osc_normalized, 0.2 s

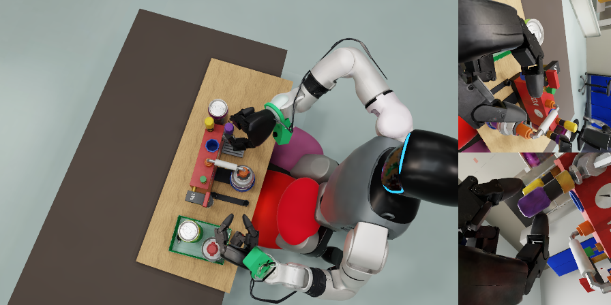R 370 -54 192, 91 2 -40, -3 100 -3, 38, tips 2 61 134, 0 109 127, -42 41 60. L 267 163 214, 31 -95 -8, -95 -32 0, 21, tips 5 -71 129, 1 -100 124, -42 -41 59. Camera 259 236 1110, 9 -24 -97, -93 -36 0

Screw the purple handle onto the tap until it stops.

[-0.001, 0.004, 0.000, -0.001, 0.001, 0.003, 0.03, 0.000, 0.000, 0.000, 0.000, 0.000, 0.000, 0.000, 0.000, 0.000, 0.000, 0.000, 0.000, 0.000, 0.000, 0.000, 0.44, 0.000, 0.000, 0.000, 0.000, 0.000, 0.000, 0.000, 0.000, 0.000]
